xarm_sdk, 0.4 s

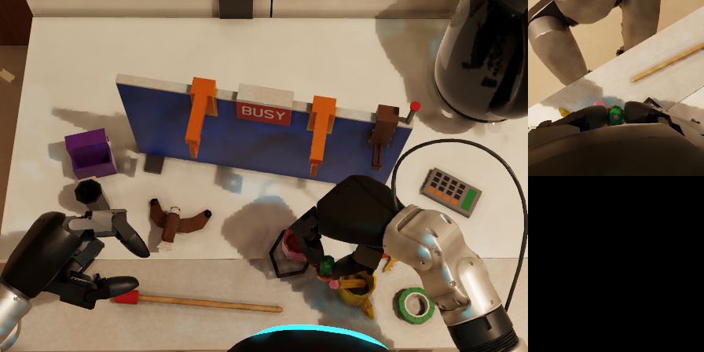R 245 -41 107, -45 22 -87, 43 90 0, 14, tips -29 74 125, -25 95 121, -56 44 54. L 198 168 185, 0 -88 -47, 90 -21 39, 23, tips 7 70 130, 3 99 133, 43 41 59. Camera 16 30 871, 40 2 -92, 10 -100 2
right.set_servo_cartesian([244.8, -41.3, 106.8, 179.9, -30.0, 154.6])
right.set_gripper_position(122)
right.move_thumb(-29.2, 73.9, 124.6)
right.move_index(-25.1, 95.1, 120.6)
right.move_middle(-56.1, 44.3, 53.9)
left.set_servo_cartesian([197.8, 167.6, 184.8, 140.0, 52.6, 43.3])
left.set_gripper_position(199)
left.move_thumb(6.7, 70.2, 130.2)
left.move_index(2.8, 99.2, 133.1)
left.move_middle(43.0, 40.9, 58.7)

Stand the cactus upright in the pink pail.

right.set_servo_cartesian([232.6, -39.0, 151.8, 179.4, -30.5, 150.1])
right.set_gripper_position(0)
right.move_thumb(-29.2, 73.8, 124.7)
right.move_index(-25.2, 95.3, 120.6)
left.set_servo_cartesian([197.8, 167.6, 184.8, 140.0, 52.6, 43.2])
left.set_gripper_position(256)
left.move_thumb(6.6, 70.8, 130.0)
left.move_index(2.7, 98.6, 132.9)
left.move_middle(43.0, 41.0, 58.7)
